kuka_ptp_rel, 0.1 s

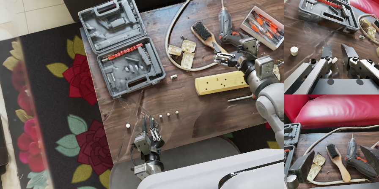R joints -90 69 25 115 19 -27 8, 419 -216 194, 80 11 -59, 14 -99 0, 88. L joints 90 -64 21 -89 -34 -34 -33, 234 77 57, 87 -11 -49, 10 -92 38, 20. Camera 150 118 1274, 14 -3 -99, -22 -98 0

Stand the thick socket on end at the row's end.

L: PTP_REL {A1 0.70, A2 -1.12, A3 -2.11, A4 -0.88, A5 -3.54, A6 1.19, A7 2.84}
L: GRIP(19.2)
